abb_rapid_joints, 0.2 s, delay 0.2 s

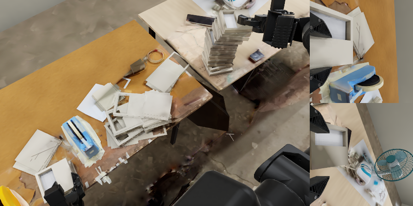R joints 14 -73 -52 -101 -113 57 -60, 466 -660 326, 67 -50 -54, -60 -80 0, 83. L joints 11 37 3 -140 62 57 35, 455 240 69, 83 -10 -55, -12 -99 0, 59. Camera 127 78 948, 38 -29 -88, -61 -79 0
T_ROB_R: MoveAbsJ [14.2,-73.0,-52.0,-100.7,-112.8,57.1,-59.8], vmax, fine, tool0;
T_ROB_R: g_MoveTo 82.7;
T_ROB_L: MoveAbsJ [10.7,37.1,3.5,-139.6,62.3,56.7,35.3], vmax, fine, tool0;
T_ROB_L: g_MoveTo 59.0;

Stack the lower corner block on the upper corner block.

T_ROB_R: MoveAbsJ [15.3,-73.4,-47.4,-98.0,-105.6,53.5,-50.9], vmax, fine, tool0;
T_ROB_R: g_MoveTo 83.9;
T_ROB_L: MoveAbsJ [11.8,37.2,1.1,-137.8,58.1,53.6,32.9], vmax, fine, tool0;
T_ROB_L: g_MoveTo 18.3;
